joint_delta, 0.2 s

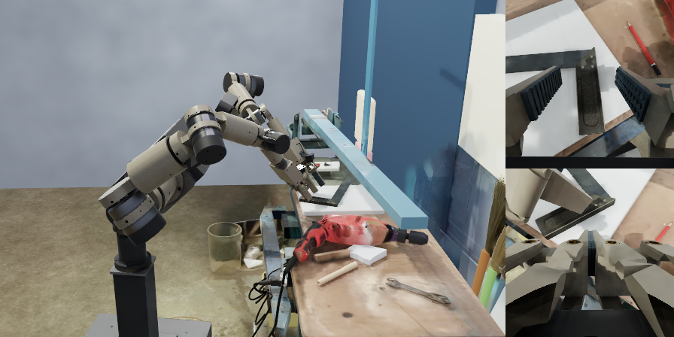R joints 81 89 133 74 -40 26 3, 649 -55 67, 46 44 -77, 69 -72 0, 0. L joints -107 113 36 -74 -133 45 -60, 683 13 74, 61 -21 -77, -33 -94 0, 58. Base. Camera 690 -1762 782, -12 93 -34, 99 13 0

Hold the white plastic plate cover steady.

R496504497499499495502500 L518502492515522518486499 B500500500
